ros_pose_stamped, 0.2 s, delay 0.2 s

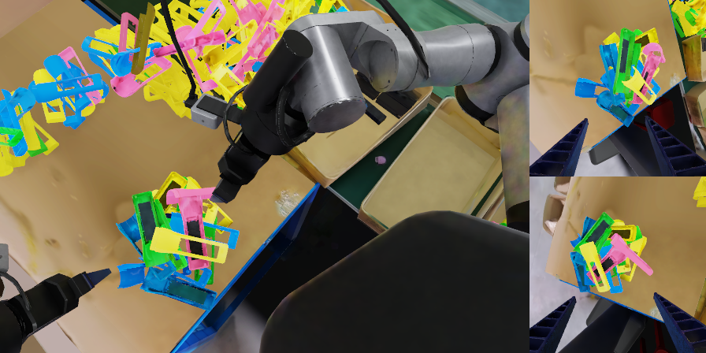R 371 -29 300, 20 49 -85, 55 -77 -32, 103. L 339 255 270, 27 -45 -85, -10 -89 44, 73. Camera 153 28 878, 29 -18 -94, -53 -85 0
right_pose: {position: {x: 0.3709, y: -0.0287, z: 0.3002}, orientation: {x: -0.927, y: -0.255, z: -0.165, w: 0.219}}
right_gripper: {position: 0.1034}
left_pose: {position: {x: 0.3394, y: 0.2550, z: 0.2697}, orientation: {x: 0.962, y: -0.018, z: 0.146, w: 0.232}}
left_gripper: {position: 0.0730}

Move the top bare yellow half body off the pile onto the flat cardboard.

right_pose: {position: {x: 0.3709, y: -0.0286, z: 0.3002}, orientation: {x: -0.927, y: -0.255, z: -0.166, w: 0.218}}
left_pose: {position: {x: 0.3450, y: 0.1938, z: 0.2378}, orientation: {x: 0.965, y: 0.176, z: 0.132, w: 0.140}}
left_gripper: {position: 0.0725}
